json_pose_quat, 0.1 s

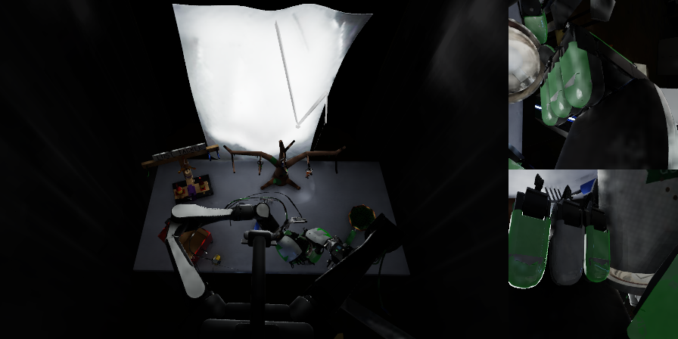R 243 -183 63, -31 85 -42, -95 -29 11, 68, tips 37 118 70, 41 24 77, 23 75 5, 37 73 -8, 46 76 -27. L 241 -171 152, 23 -42 -88, -92 -40 -4, 62, tips 18 -115 84, 20 -28 87, 17 -74 18, 35 -74 8, 51 -73 -3. Camera -157 2 1291, 56 2 -83, 4 -100 0
{"right": {"position": [0.243, -0.183, 0.063], "rotation": [0.283, -0.658, 0.525, 0.460], "gripper": 0.068, "thumb": [0.037, 0.118, 0.070], "index": [0.041, 0.024, 0.077], "middle": [0.023, 0.075, 0.005], "ring": [0.037, 0.073, -0.008], "little": [0.046, 0.076, -0.027]}, "left": {"position": [0.241, -0.171, 0.152], "rotation": [0.117, 0.808, -0.535, 0.217], "gripper": 0.062, "thumb": [0.018, -0.115, 0.084], "index": [0.020, -0.028, 0.087], "middle": [0.017, -0.074, 0.018], "ring": [0.035, -0.074, 0.008], "little": [0.051, -0.073, -0.003]}}

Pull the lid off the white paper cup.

{"right": {"position": [0.239, -0.189, 0.056], "rotation": [0.265, -0.660, 0.532, 0.460], "gripper": 0.024, "thumb": [0.037, 0.119, 0.070]}, "left": {"position": [0.242, -0.175, 0.171], "rotation": [0.126, 0.805, -0.535, 0.222], "gripper": 0.017, "thumb": [0.021, -0.101, 0.082], "index": [0.022, -0.041, 0.084]}}
